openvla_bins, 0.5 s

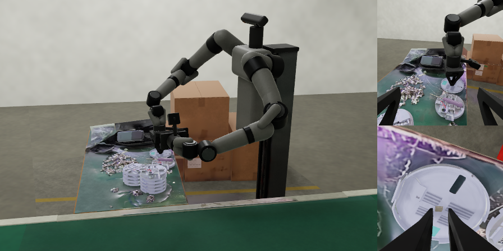R -135 120 2082, 0 94 35, 43 32 -85, 17. L -85 29 1737, -34 -32 88, 94 -11 32, 88. Camera 850, 0 -94 -34

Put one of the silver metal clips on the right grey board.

124 93 112 128 128 128 162 128 128 128 128 128 128 254
